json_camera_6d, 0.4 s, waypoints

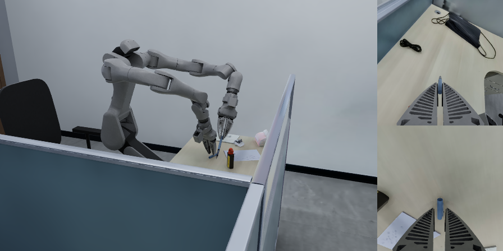R 138 161 1987, 23 79 57, -75 -23 62, 26. L 177 60 1753, -24 94 -23, -96 -26 -5, 10. Camera 869, 0 -94 -34
{"right": {"position": [0.138, 0.161, 1.987], "rotation": [-0.627, 0.566, -0.536, -0.745, -0.235, 0.624], "gripper": 0.026}, "left": {"position": [0.177, 0.060, 1.753], "rotation": [0.110, -0.209, -0.972, -0.964, -0.260, -0.053], "gripper": 0.010}}

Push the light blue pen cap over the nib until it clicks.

{"right": {"position": [0.140, 0.174, 1.996], "rotation": [-0.625, 0.565, -0.538, -0.746, -0.231, 0.625], "gripper": 0.027}, "left": {"position": [0.176, 0.059, 1.753], "rotation": [0.110, -0.210, -0.972, -0.964, -0.259, -0.053], "gripper": 0.000}}
